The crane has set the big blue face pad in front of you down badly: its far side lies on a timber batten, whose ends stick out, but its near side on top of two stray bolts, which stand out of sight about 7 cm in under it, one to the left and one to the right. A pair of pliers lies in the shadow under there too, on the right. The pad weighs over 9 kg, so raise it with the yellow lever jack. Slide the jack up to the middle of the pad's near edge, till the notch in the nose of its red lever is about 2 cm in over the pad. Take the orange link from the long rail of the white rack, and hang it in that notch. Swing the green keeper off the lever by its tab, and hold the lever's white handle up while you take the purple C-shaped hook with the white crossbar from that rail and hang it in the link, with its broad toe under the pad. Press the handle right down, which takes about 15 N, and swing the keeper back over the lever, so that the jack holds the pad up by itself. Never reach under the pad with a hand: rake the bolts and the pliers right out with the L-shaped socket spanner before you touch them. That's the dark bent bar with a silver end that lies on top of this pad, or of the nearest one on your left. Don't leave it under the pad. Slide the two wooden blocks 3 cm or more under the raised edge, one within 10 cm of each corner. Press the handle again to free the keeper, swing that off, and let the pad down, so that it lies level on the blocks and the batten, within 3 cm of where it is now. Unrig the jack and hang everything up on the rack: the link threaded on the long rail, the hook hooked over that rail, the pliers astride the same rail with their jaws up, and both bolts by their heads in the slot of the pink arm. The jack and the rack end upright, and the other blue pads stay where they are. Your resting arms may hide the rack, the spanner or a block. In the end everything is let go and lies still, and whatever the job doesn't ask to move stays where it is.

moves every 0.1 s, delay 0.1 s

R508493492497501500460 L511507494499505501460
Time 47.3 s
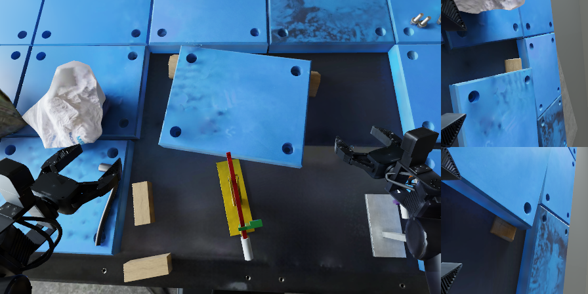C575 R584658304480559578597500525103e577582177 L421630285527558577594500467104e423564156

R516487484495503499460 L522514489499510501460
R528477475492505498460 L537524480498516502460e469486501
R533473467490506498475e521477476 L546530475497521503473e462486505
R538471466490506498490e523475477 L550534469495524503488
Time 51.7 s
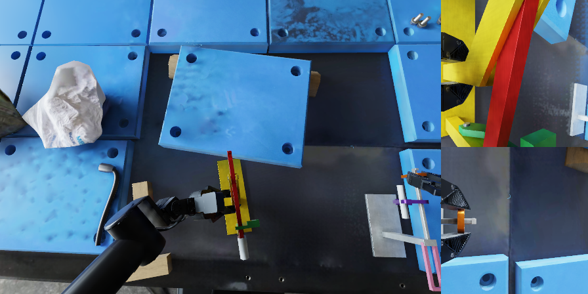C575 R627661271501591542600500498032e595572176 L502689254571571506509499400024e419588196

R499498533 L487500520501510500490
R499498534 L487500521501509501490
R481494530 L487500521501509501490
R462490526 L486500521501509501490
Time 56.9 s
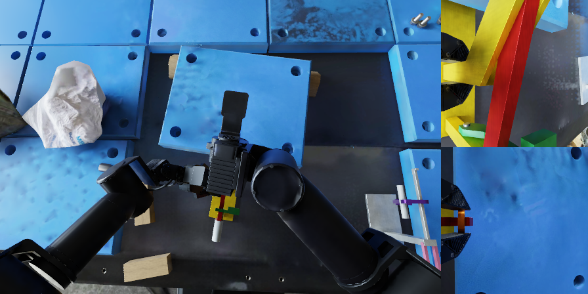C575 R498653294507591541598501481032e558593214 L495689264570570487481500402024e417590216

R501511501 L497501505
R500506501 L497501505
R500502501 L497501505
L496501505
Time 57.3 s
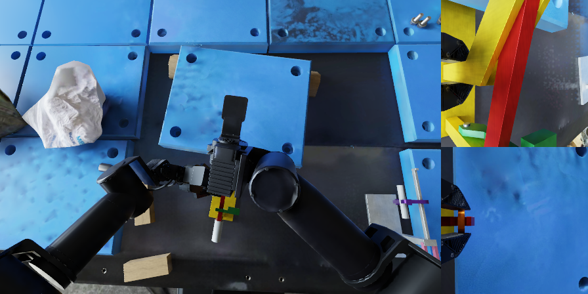C575 R498656294508591541598500482032e560592215 L495689264570570487481500402024e417590216

L496501505
L497501505
L497501505
L497501505
L496501504
L496501505
L497501505
L497501505
L497501505
L496501505
R500500500500500500518 L496501505500499501532
R500500499500500500518 L496501505500499500532
R500500499500500500515 L497500504500499500528
R500499499500500500506 L498499502500499500512
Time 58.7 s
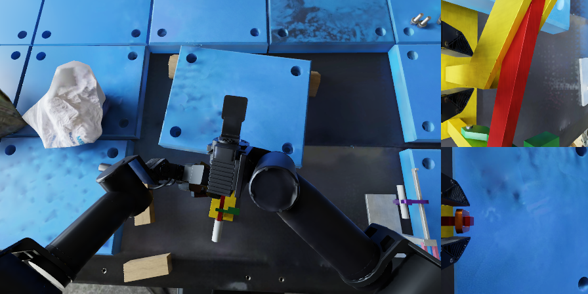C575 R498656295508591542598500482047e560592216 L494689265570571487482500402052e416589216

R499487493e508499502 L488487503
R499474487500499500500e510499500 L477477504
R504473478500486500500 L466473499497495500500
R511477470499476499500 L464471492493490498500
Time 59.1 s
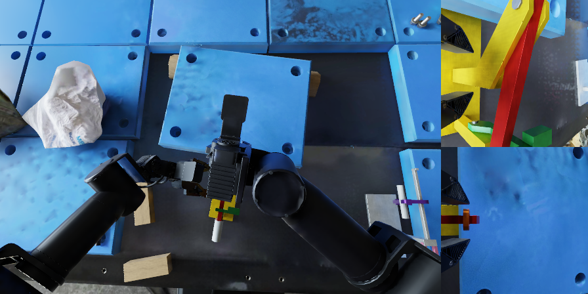C575 R498650291506591541599500486048e564592216 L489682266570570488484499401054e411587212

R522485469499472498500 L465477480489482496500
R521489471498470498500 L468482473485477496500
R522492472499470497500 L471486465483476495500
R518492473499470498500 L473486467484476494500
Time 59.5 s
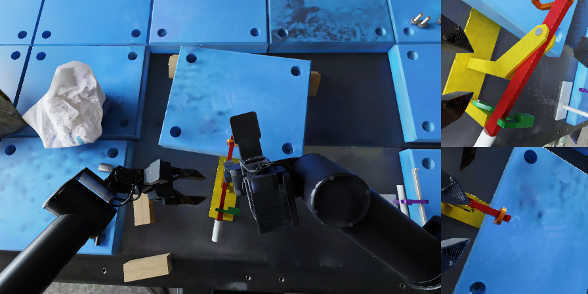C575 R505644276489592537595498532048e585586218 L475671259578563499516480403054e402579195

R514495470498469498500 L480489464483476495500
R510497471499469498500 L487490464483476495500
R503500470499469498500e516486516 L500490463484476494500
R499503470499469498500 L506493462484475494500
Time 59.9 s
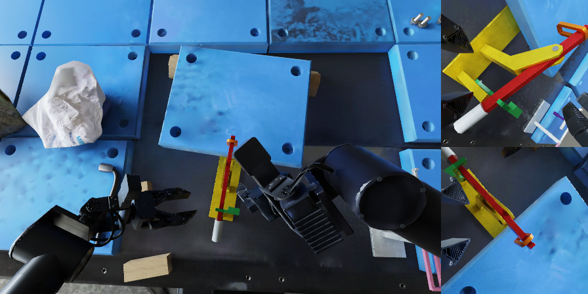C575 R509643263476594526570498571048e596579224 L469667247580558514545457422054e402571177

R492507468498469498500 L514493461483475493500
R488509468498470498500 L516494461483475494500
R486508472499474499500e496489535 L516494467486479495500
R488506476499478499500e496486537 L513496472488483495500
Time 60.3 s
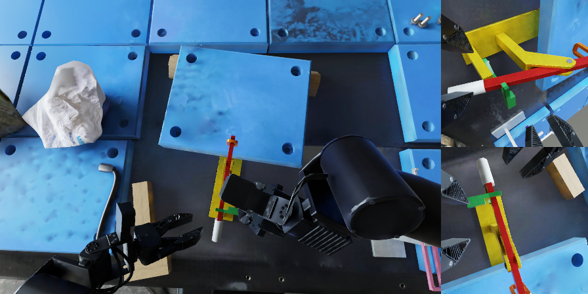C575 R504647250470595511535500594048e596575233 L475665233578556529563438453054e411564161

R495505485500484498500 L508497482492488497500
R496503491500489499500 L505498488495492498500
R498501494500494500500 L502498495498496499500
R499500497e500495508 L500499498
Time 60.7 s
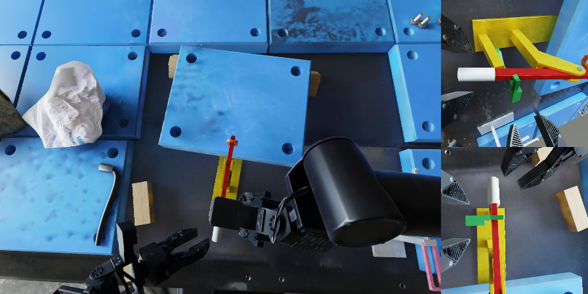C575 R502649246470595506519500598048e595572241 L478664228576556534565432466054e417560155

R499500498e500497505
R502501500 L499499501
L499499501
L499499501
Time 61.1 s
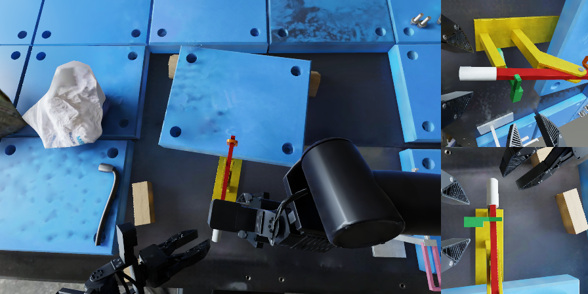C575 R502649245469595506518500598048e594572243 L478664228575556534566432466054e418561155

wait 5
R497512500 L511507505
R493525502 L522515509
R492527500 L527516510
R493523499 L525515510e502519515
R494517499 L518512508e496514514
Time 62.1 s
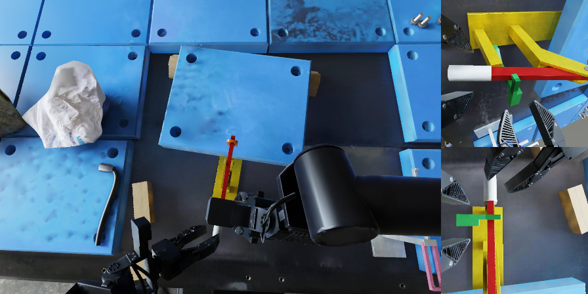C575 R499658246469595506518500598048e593572244 L486670232575557535566433467054e421565158

R495512499e496499505 L513509505
R497506500e498498505 L506505503
R499502501 L503502501
L501501499
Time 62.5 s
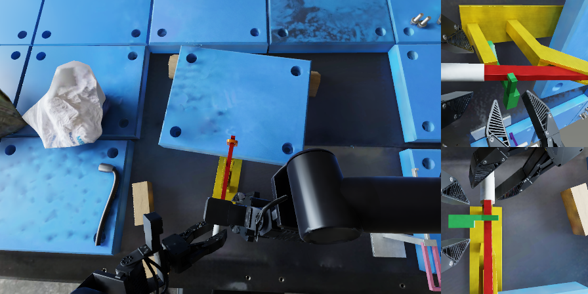C575 R498662246470595506518500598048e591573245 L489672233575556534566433467054e420568161

L501501498
L501501498
L501501498
L501501498
L501501498
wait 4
R500500500500500501460 L500500500500500500460
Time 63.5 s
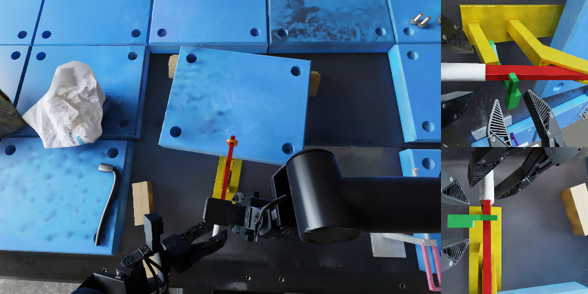C575 R498662246470595506518500598048e591573245 L490672233575556534566432466054e420568161

R500500500500500501460 L500500500500500500460
R503500500500500500463 L500500500500500500460
R502500500500500500482 L500500500500500500473e491501505
R505502499501500505483 L500500500500500500477e489501505
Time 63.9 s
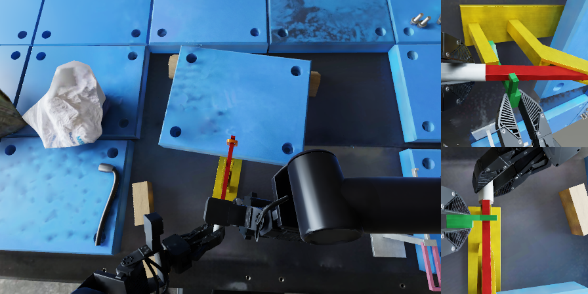C575 R498662246469595506518500598018e594571244 L490672233575556534566432467024e420568161

R509504499502500511483 L500500500500501500477
R512505498503500513483 L500500500500501500477
R512506497503500513490
R512507497502500513490
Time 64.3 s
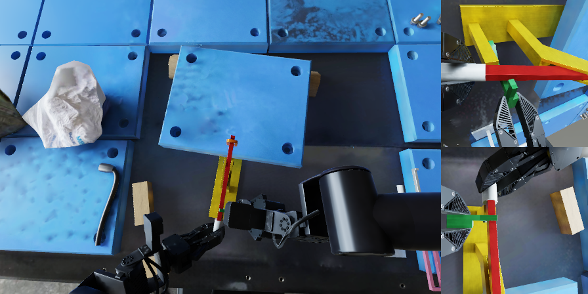C575 R501663246454588508518500598018e603566240 L489672233575556534566432467024e418568162

R512507498502500513490
R510507498502501511490
R509507498502501509490 Le493500504
R507506498501500508490 Le493500504
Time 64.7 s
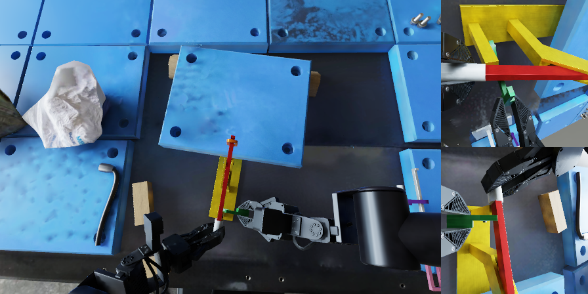C575 R504666245437577512518500598018e611562232 L490672233575556534566432466024e417568162

R507506499501500507490
R507506499501500507490
R506506499501500507490
R506505499501500506490
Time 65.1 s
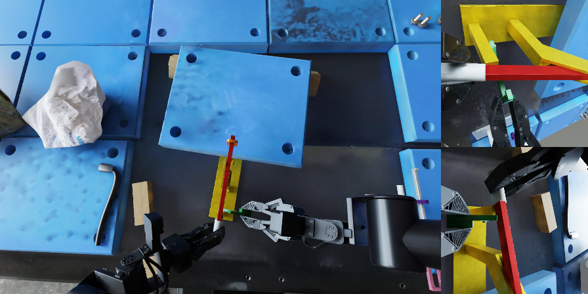C575 R506668245429569513518500598018e612562229 L490672233575556534566432466024e416568163

R504504499
R502502499
hold
hold
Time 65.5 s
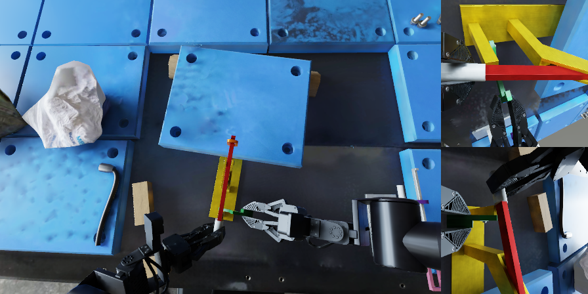C575 R507668245427567513518500598018e612562228 L490672233575556534566432466024e416569163

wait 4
R501501500500500499514
R501501500500500499511
R501499500500500500509
R499497501
R506491499 L499487497492500501490
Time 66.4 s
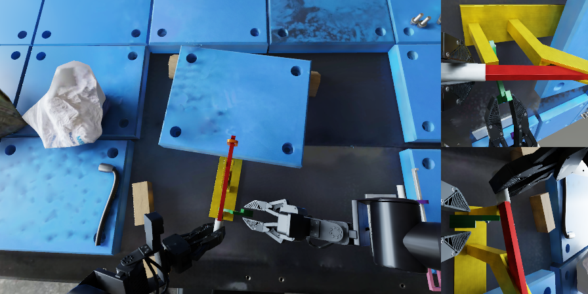C575 R507669244428568513518500598028e613561228 L490672233575556534566432466024e415568163

R513484498 L499473493484500503490
R528478498500503499500 L499466494483500504490
R538473499499506498500 L499465496483500504490
R549476503498512494500 L499465499483500503490
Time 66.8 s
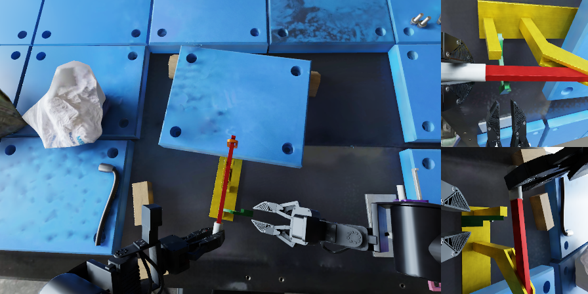C575 R518661243430569515522500598028e620552223 L489660230572567518569429485024e413566162

R555480507497518491500 L500466502483500503490
R556481507496519491500 L500467506483500504490
R556482507496519490500 L501467509483500504490
R556482509497520490500 L501474513487499502490e522531529
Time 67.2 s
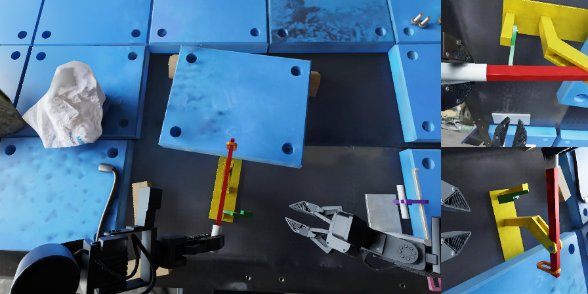C575 R542654245447580528547501588028e627535213 L489647229568573498573432503024e419573166

R555481510498520491500 L500478514489499502490e488519530
R557483510497520490500 L499485512493500501490e477508522
R557483510497519489500 L498493508e478502514
R555481511498519490500 L499499504
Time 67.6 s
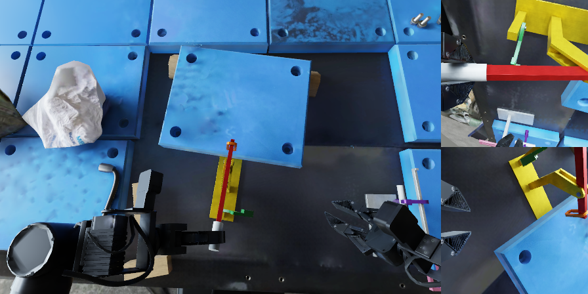C575 R563649247466587535568497573028e630521205 L490641231568573491574433510024e420578172

R555481510498520490500 L500500502
R556485509497520489500e498473494 L500500502e483494503
R554487508497521489500e498478499 L500500502e477492504
R552496501496522488500
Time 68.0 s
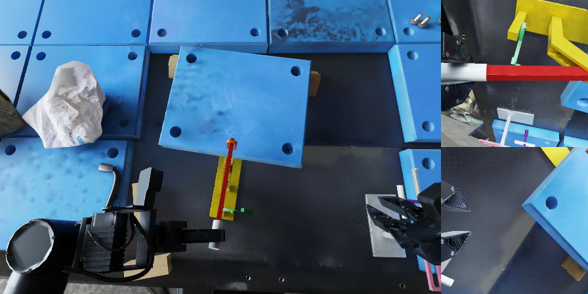C575 R587643250492593537586487550028e629511200 L490641232568573491573433511024e415577174

R550503497496524487500
R540514493497524487500 Le487495503
R530524488497524488500 Le484494504
R518528485496520491500
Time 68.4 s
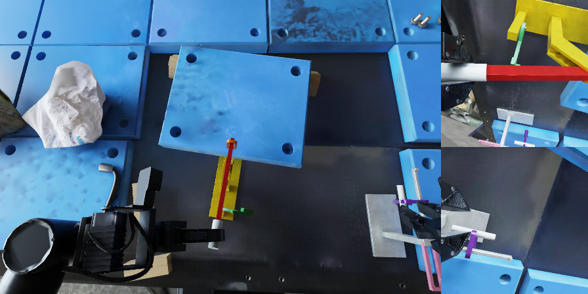C575 R609648246527593526594469514028e629514202 L490641232568573491574433510024e410575175

R513525487497516492500
R507517492498511495500
R503512493498507497500 Le492496502
R502505498500504498500 Le492496502
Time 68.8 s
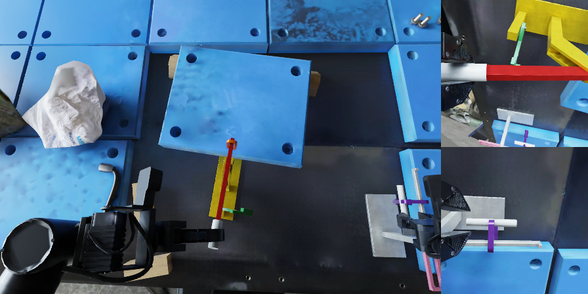C575 R614655242539591517592461499028e630523207 L489641232568573491574433510024e408575176

R499502500
hold
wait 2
R505513503
R511526505
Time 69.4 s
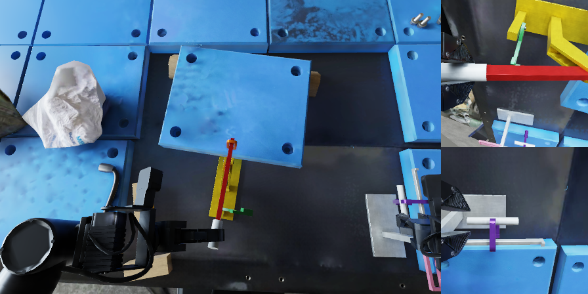C575 R614657242539590517592460498028e630526208 L489641232567573491574433510024e406574177

R513528504
R512524504500499500500
R508518503
R505513502
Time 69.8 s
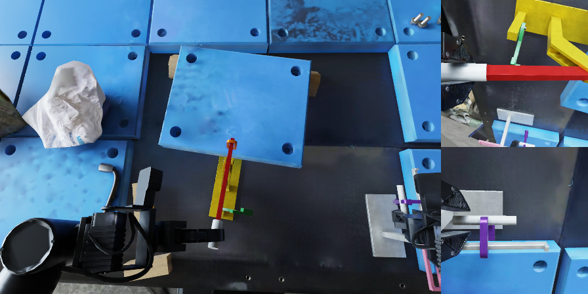C575 R619667244539590517592460498028e629532211 L489641232567573491574433510024e406574177

R502507501
R501502500
R501501500
hold
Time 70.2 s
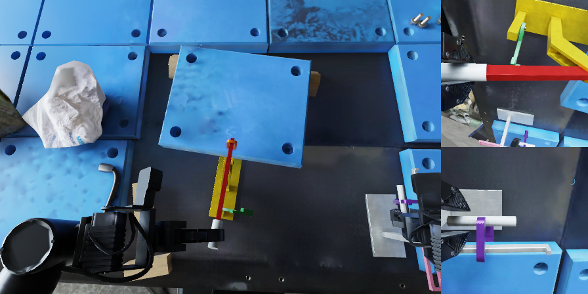C575 R620669244539591517592461498028e628534212 L489641232567573491574433510024e406574177

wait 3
R500499500500500500472
R500499500500500500472
R500499500500500500482
R500499500500500500488
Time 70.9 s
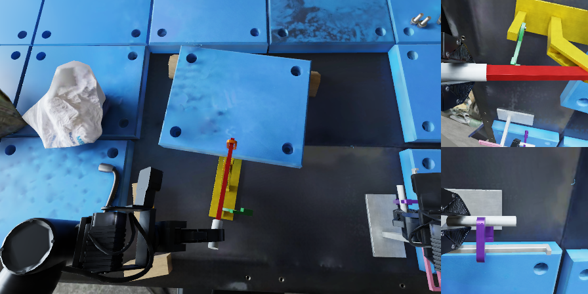C575 R620669244539591517592461498014e628534212 L489641232567573491574433510024e406574177

R500499500500500500487
R499499500500500500487
R497492500
R496485501
R484487503
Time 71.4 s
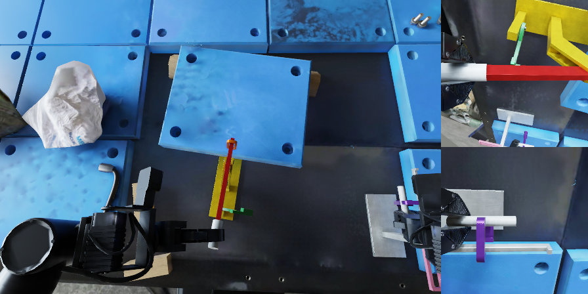C575 R619666243539591516592461499014e628533212 L489641232567573491574433510024e406574177

R473492503
R458495503
R452495503500499502490
R444497507498490505490
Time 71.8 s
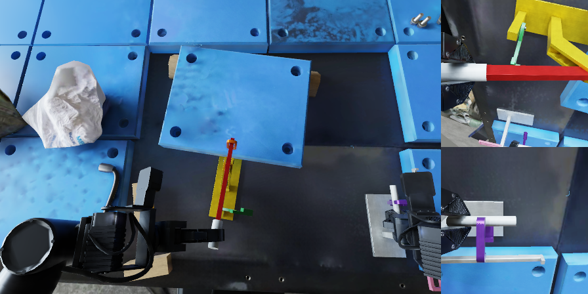C575 R606663244540590517592460499014e628535214 L489641232567573491574433510024e406574177

R442498510497482506490
R443499516496475507490
R444501518495471508490
R446501521496470508490
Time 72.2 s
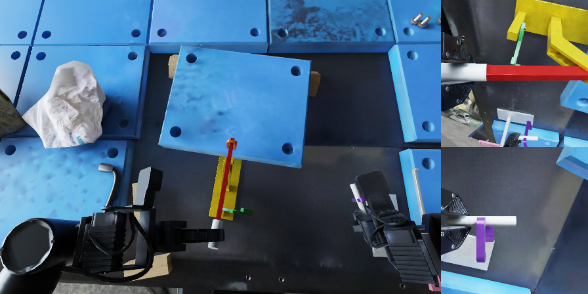C575 R583664247524595520589470534014e625542219 L489641232567573491574433510024e406574177

R446501521496470508490
R446500520495470508490e487519521
R446500520495470508490e485519523
R445500519495470509490
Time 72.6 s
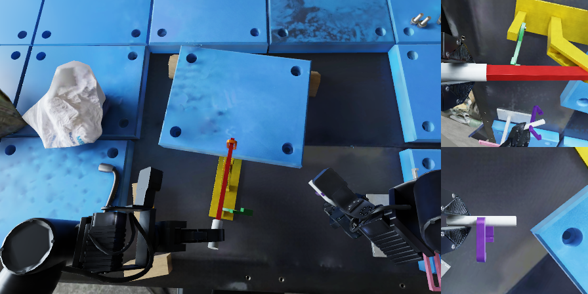C575 R561665253504598518567484572014e620548229 L489641232567573491574433510024e406574177

R446500518495469508490
R447501521496471507490
R445503520496472507490
R449508522497479505490
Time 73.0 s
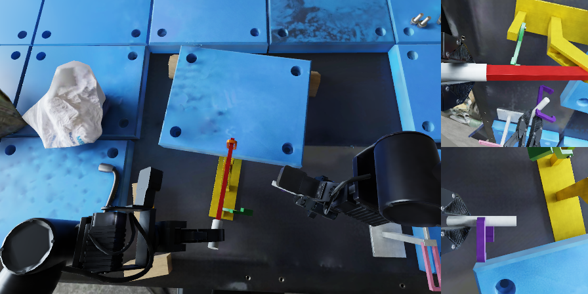C575 R539666260487599507531497595014e610554243 L489641232567573491574433510024e406574177

R453512524498486504490
R457516525499492502490e464519523
R461518525500497500490e462522516
R461516519
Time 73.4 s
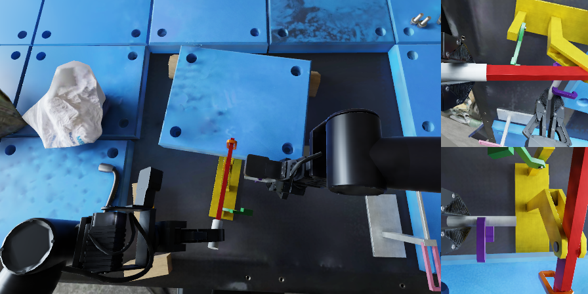C575 R522672270483599503518500598014e596560254 L489641232567573491574433510024e406574177

R463513516
R468507512
R472503508
R474501506
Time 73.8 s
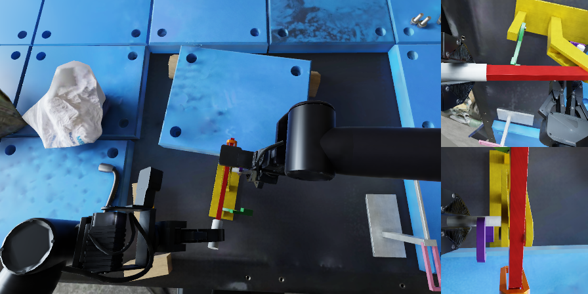C575 R510676275484599504518499598014e584566258 L489641232567573491574433510024e406574177

R474500505
R483499503
R493499501
hold
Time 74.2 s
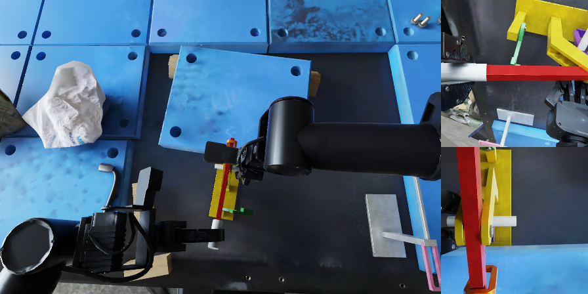C575 R504676277483599504518499598014e578567260 L489641232567573491574433510024e406574177

hold
hold
hold
R498499499
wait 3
R498500502
R497500504500500501490
R499500509
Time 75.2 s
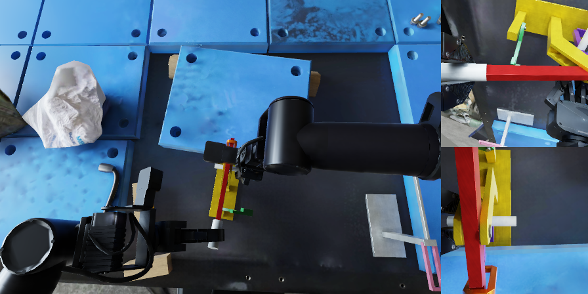C575 R503676277482598503518500598014e578567260 L489641232567573491574433510024e406574177

R502500513
R503500515
R503500515
R503500515
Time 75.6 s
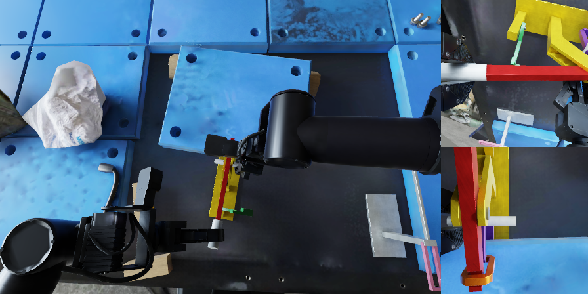C575 R503676282482598503518501598014e577566262 L489641232567573491574433510024e406574177

R503500515
R502503509
R501505503
R500507499
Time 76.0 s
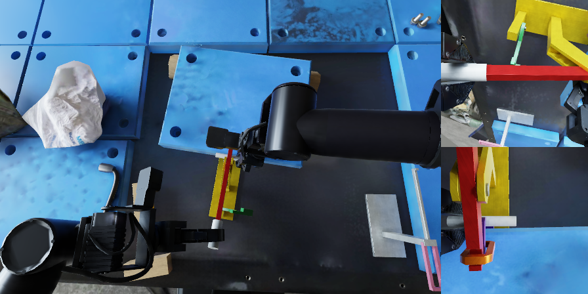C575 R504677285482598503518500598014e577565263 L489641232567573491574433510024e406574177

R500507498
R500505498
R500502499
hold
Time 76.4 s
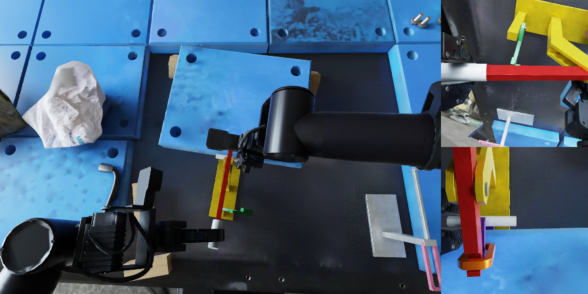C575 R504679285482598503518500598014e576566262 L489641232567573491574433510024e406574177

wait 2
R501501500500500500523
R501500500499500500523
R501500500499500500519
R501500501500500500508
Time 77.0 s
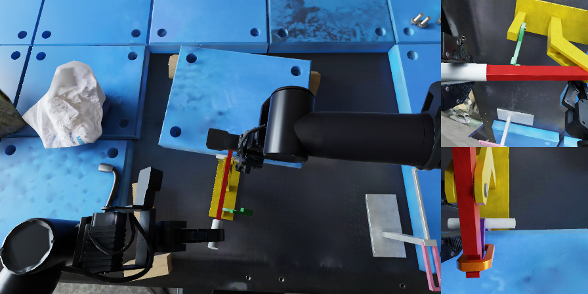C575 R504679285482598502518501598031e577565262 L489641232567573491574433510024e406574177

R511494498
R522488497
R529485493501500501500
R527483489502500504500 Le495497501
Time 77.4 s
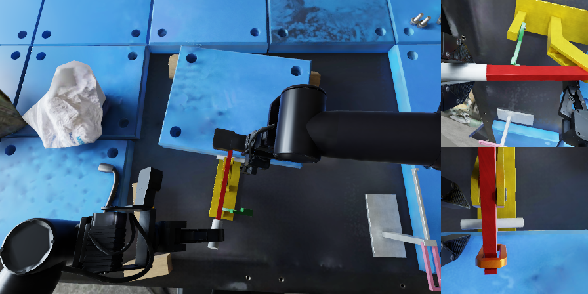C575 R509676283481598503518501598036e583563261 L489641232567573491574433510024e406574176

R522482477502500509500 L500509499506499499490e501493489
R519481470502500513500 L500518497512499498490
R519482463502501514500 L500518497511498498490
R519482461502501514500 L500516497510498498490
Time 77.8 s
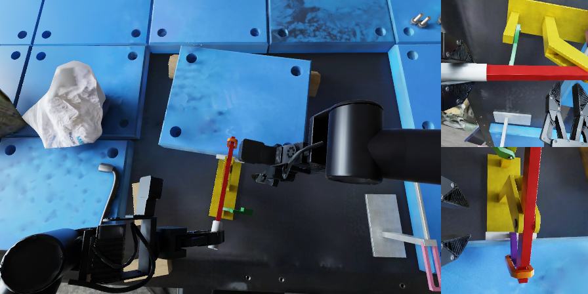C575 R516667275466594507517499598036e601557252 L489647231569573499573432502024e406571172

R514484458501500515500 L500516498509499498490
R511487457501500516500e534485451 L499516497508499498490
R504493455501501516500e524492455 L499517498508499498490
R499499452501502516500 L499518499507499498490
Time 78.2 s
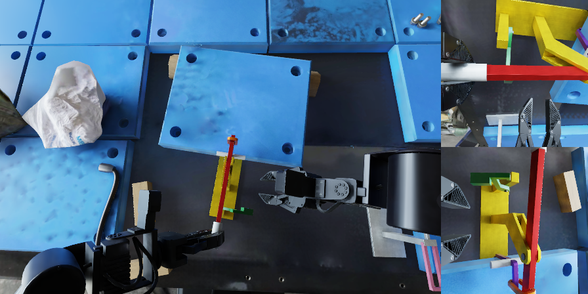C575 R519660258442581511517499598036e617551233 L489654231571569511570429492024e405565167

R495503459501501514500 L499519500508499499490
R497506465500500510500 L499520501509499499490
R497504478500500507500 L499520503509500499490
R498504484500500504500 L499520504509500499490
